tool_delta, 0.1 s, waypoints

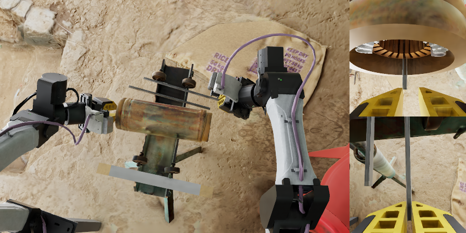R 129 824 323, -55 81 19, 27 -3 96, 4. L -167 837 299, 82 53 24, -11 55 -83, 15. Camera 1654, 0 95 32, 100 0 0

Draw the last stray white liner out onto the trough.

R507489499502500500496 L507493504501498502501
